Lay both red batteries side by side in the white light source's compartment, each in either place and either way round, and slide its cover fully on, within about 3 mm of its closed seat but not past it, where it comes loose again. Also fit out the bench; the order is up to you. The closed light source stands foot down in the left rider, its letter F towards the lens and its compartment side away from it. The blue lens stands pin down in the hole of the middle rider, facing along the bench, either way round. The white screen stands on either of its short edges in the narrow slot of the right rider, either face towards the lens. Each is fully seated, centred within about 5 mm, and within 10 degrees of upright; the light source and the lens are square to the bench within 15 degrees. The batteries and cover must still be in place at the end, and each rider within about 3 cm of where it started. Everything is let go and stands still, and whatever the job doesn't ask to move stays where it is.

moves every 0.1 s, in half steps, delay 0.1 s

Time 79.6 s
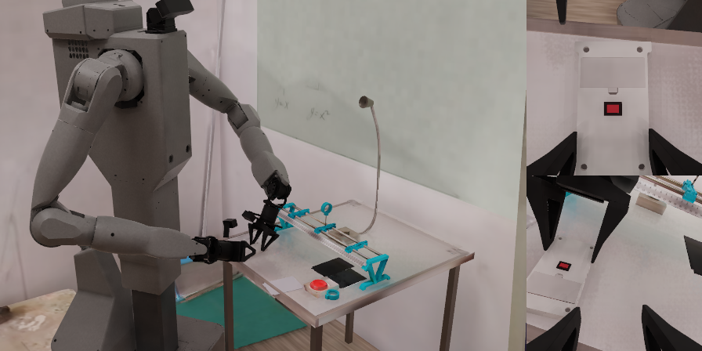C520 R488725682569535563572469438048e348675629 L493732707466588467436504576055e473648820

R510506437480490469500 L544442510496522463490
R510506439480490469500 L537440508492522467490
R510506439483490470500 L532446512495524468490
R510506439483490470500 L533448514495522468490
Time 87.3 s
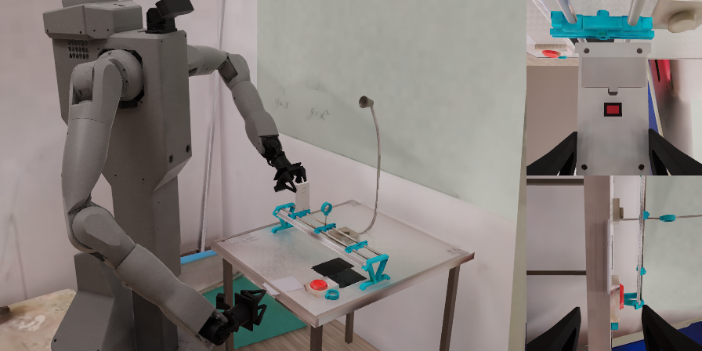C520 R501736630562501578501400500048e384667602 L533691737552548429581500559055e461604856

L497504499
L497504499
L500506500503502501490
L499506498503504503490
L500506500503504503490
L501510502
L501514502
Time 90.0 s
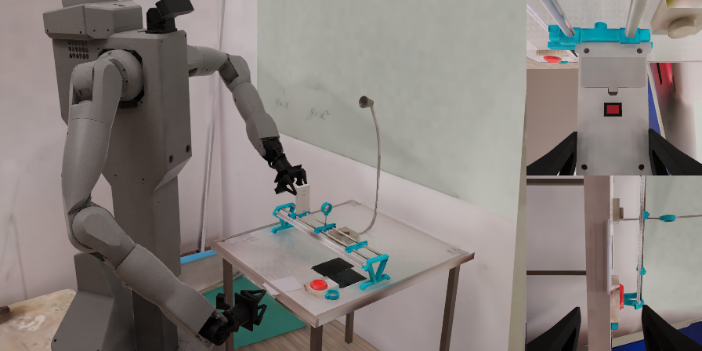C520 R501736630562501578501400500048e384667602 L533693737551549429582499558055e462606855

L488506496
L490506497
L491506499
L491506499
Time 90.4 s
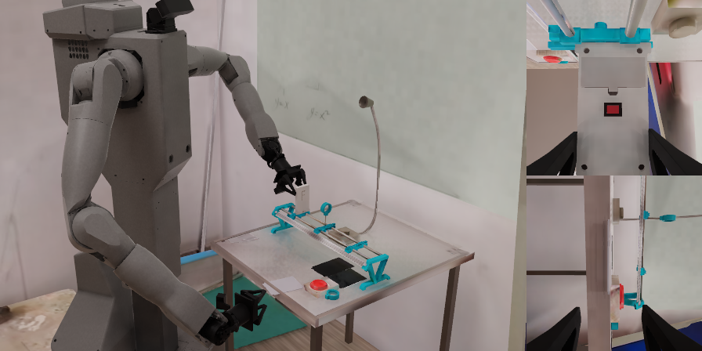C520 R501736630562501578501400500048e384667602 L533693737551549430581498558055e462606855

L491506499
L491506499
L493506498
L491506499
L488506496
L485504493
L485504493
L482504491
L482504491
L482504491
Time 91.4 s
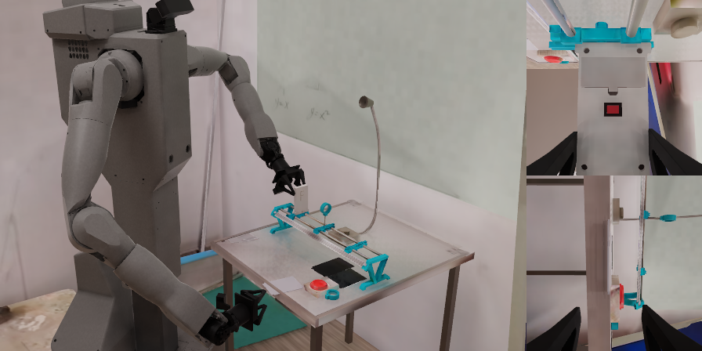C520 R501736630562501578501400500048e384667602 L532693736552549430581498558055e462606855

L487504494
L493504498
hold
hold
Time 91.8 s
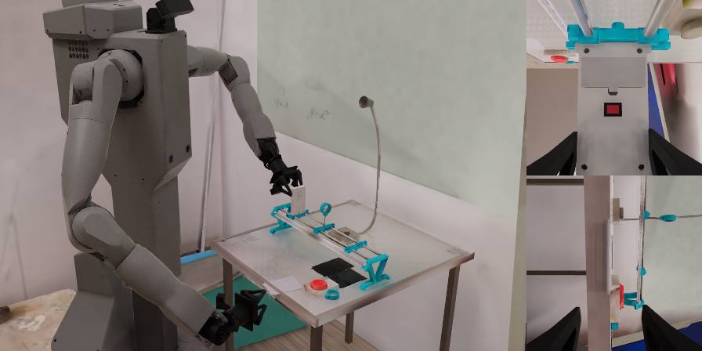C520 R501736630562501578501400500048e384667602 L529693734550549429582499558055e462607855

hold
R511500513 L498500501501500502519
R523500528 L498500501501500502519
R527498533 L486482522500500500514
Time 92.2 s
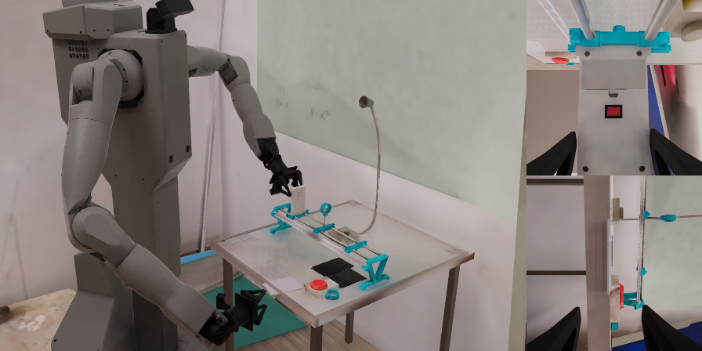C520 R501736631562501578501400501048e384667602 L528694735549551430582500557064e461606855

R528498537 L482456540
R519498523 L485460537
R516498516e514496497 L491464541
R513498512e513494493 L489464534
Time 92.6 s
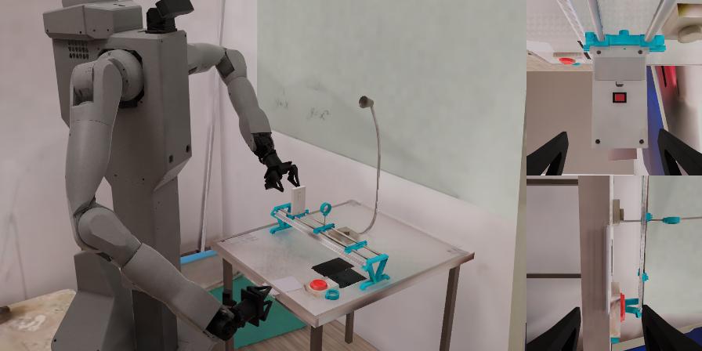C520 R505736637562500578501400500048e387669604 L524691741549552430582500557072e458599859

R513498508 L483460531
R513496500 L495472523
R506498500500500500495 L500474519
R504500499500500500495 L499472515
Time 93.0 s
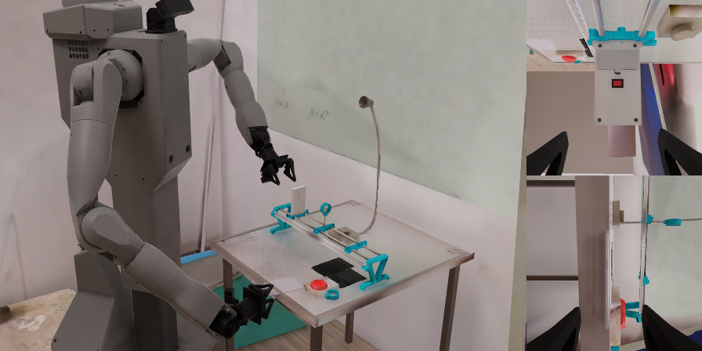C520 R506736639562501579501400500047e388668604 L520686746549552430582500557072e454592861

R502500499500500500490 L498472513
R502500499500502500490 L500474513
R501500502500500500490 L502478512
R501502502500500500490e503494490 L499478509
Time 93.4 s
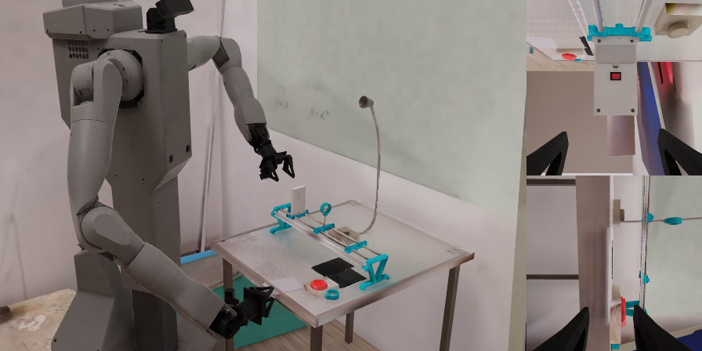C520 R507736638562501578501400500033e389668604 L519683748549552430582500557072e453588862

R501500502500500500490e505492490 L499480509
R503498497498500501490 L501480508
R502496493500502500490 L502482506
R499500496500500500490 L505484502
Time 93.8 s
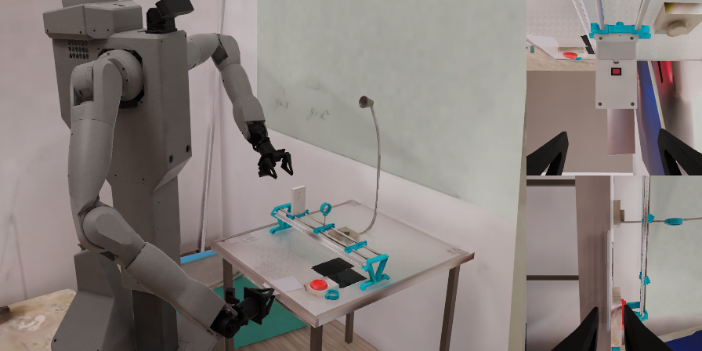C520 R507736639562501578501400500018e389668603 L518681749549552430582500557072e451586863

R497502503500500500492 L506488500
R499502503500500500494 L506490498
R500500500500500500495 L508490497
L506492500
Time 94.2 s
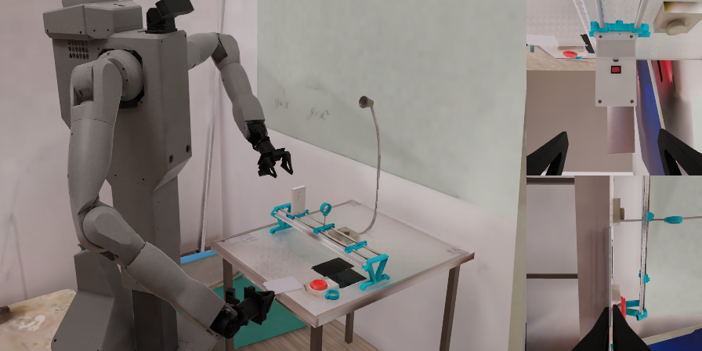C520 R507736638562501578501400500002e389667603 L517681750549551430582500557072e451585863

L504494501
L503496501
hold
R500500500500500500505
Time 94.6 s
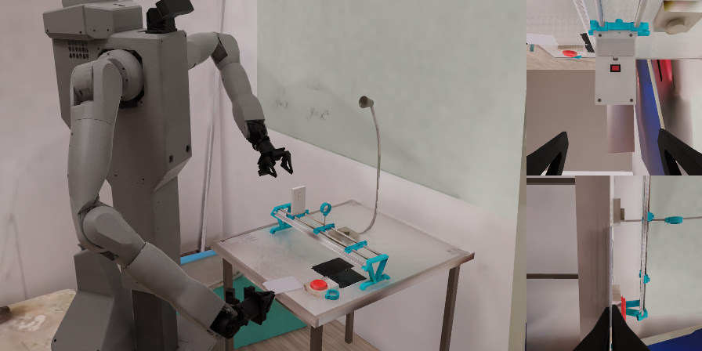C520 R507736638562501578501400501002e388667602 L518680750549551429582500557072e451585863

hold
R503468503503506508500
R508436504503510516500
R506416506510514522500
R499432504510516528500
R500440517511516530500
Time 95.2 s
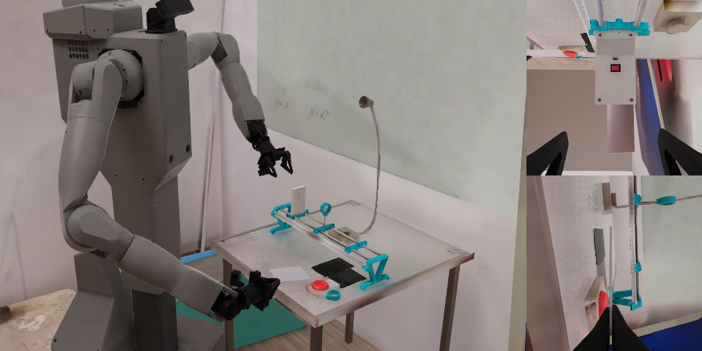C520 R512723638569507572513401497002e381664598 L518680750549551429582500557072e451585863

R506442523511516530500e462476471
R516440520510518528500e475476473
R521436518507518527500
R532432512509520526500
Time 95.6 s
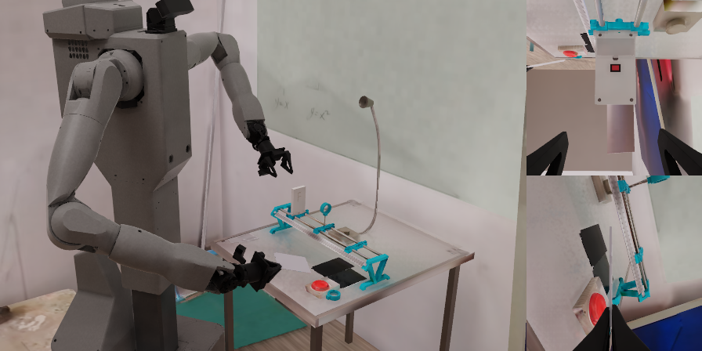C520 R513713642575519564535407487002e373661594 L518680750549551429582500557072e451585863

R532436518510518528500
R531442523508518529500
R537440525509518526500
R541440526509518526500
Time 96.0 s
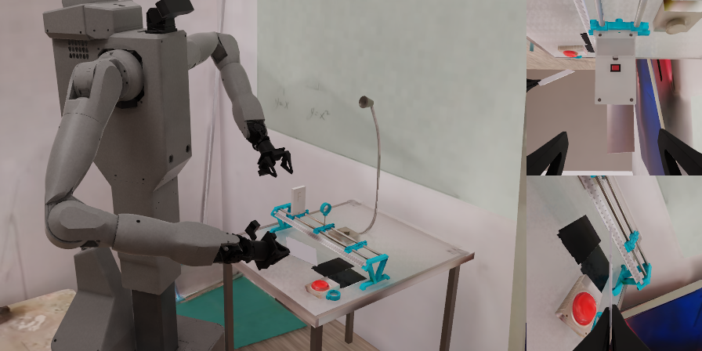C520 R520702644578533554552418476002e374660592 L518680750549551429582500557072e451585863

R547438524509520526500
R549438529509518526500
R549440531511518526500
R553442530511520526500
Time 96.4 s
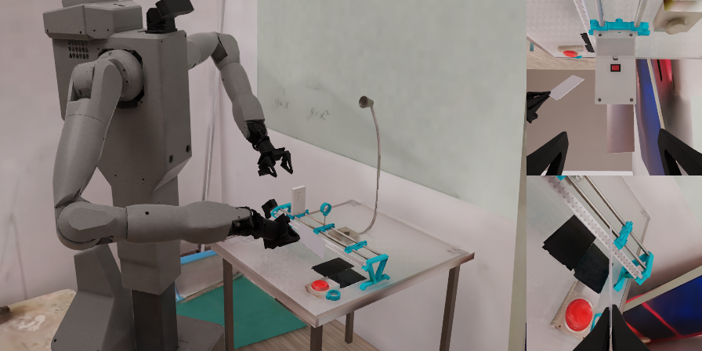C520 R527693647576547545564432463002e381661594 L518680750549551429582500557072e451585863

R556444531509520526500
R556446533509518526500
R559444534511518526500
R559448534511518526500
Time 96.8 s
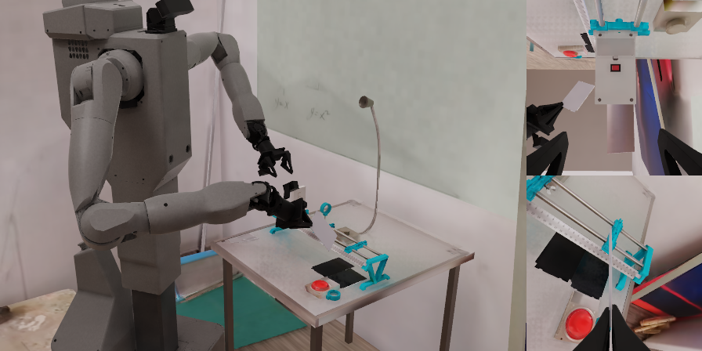C520 R537684652571560537570449449002e396664599 L518680750549551429582500557072e451585863

R559454534509520526500
R561458536510520528500
R562458537510518528500
R566462536509518526500e604488554
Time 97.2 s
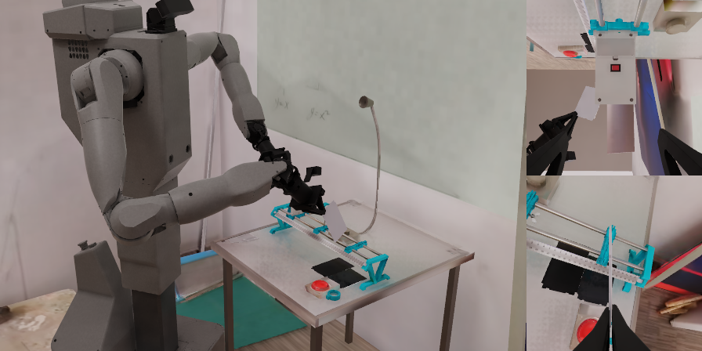C520 R547677657562572532570468436002e413664607 L518680750549551429582500557072e451585863

R566464536509520526500e596532651
R565480539510520528500
R559504547515522535500e590544772
R544518546515520535500e577534748
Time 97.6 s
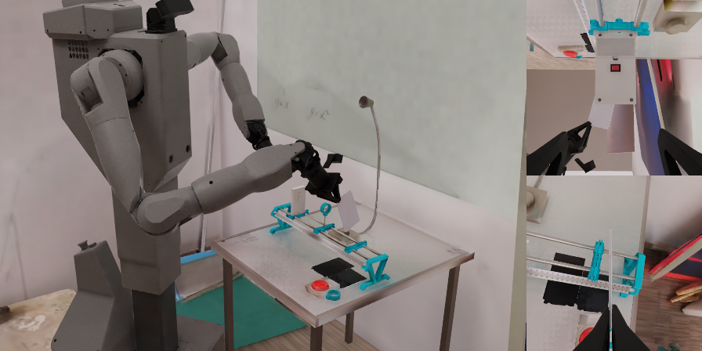C520 R557669660557577529567477430002e428664620 L518680750549551429582500557072e451585863

R543532550517524541500e583514753
R543536550517526543500e586496743
R540544547518526545500e584482725
R533546550517524543500e574476697
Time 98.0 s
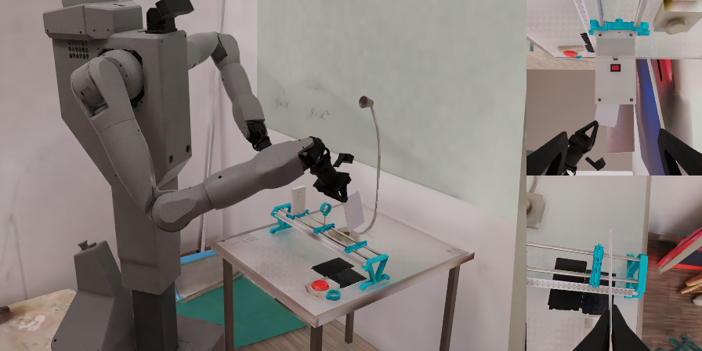C520 R563670662551582527564484425002e435667640 L518680750549551429582500557072e451585863

R522550550516518534500e555478663
R513548548514512527500e538482626
R505544545511506519500e521488590
R500534536506502511500e507496555
